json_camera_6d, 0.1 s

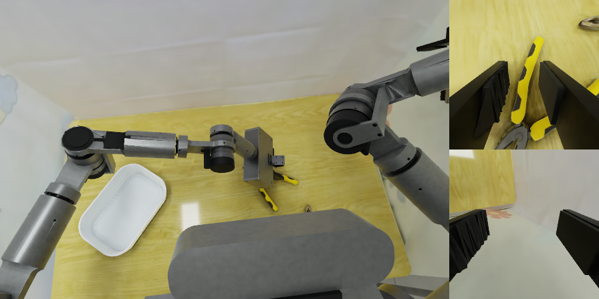R 426 -172 574, -5 -18 98, -6 -98 -18, 72. L 159 64 813, 56 34 75, -5 93 -37, 32. Camera 824, 0 -38 -93
{"right": {"position": [0.426, -0.172, 0.574], "rotation": [-0.997, 0.064, -0.037, -0.056, -0.981, -0.185], "gripper": 0.072}, "left": {"position": [0.159, 0.064, 0.813], "rotation": [0.824, -0.169, -0.541, -0.055, 0.926, -0.373], "gripper": 0.032}}

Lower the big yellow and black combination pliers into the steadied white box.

{"right": {"position": [0.426, -0.172, 0.574], "rotation": [-0.997, 0.065, -0.038, -0.057, -0.981, -0.184], "gripper": 0.072}, "left": {"position": [0.148, 0.060, 0.808], "rotation": [0.814, -0.083, -0.575, -0.167, 0.914, -0.369], "gripper": 0.071}}
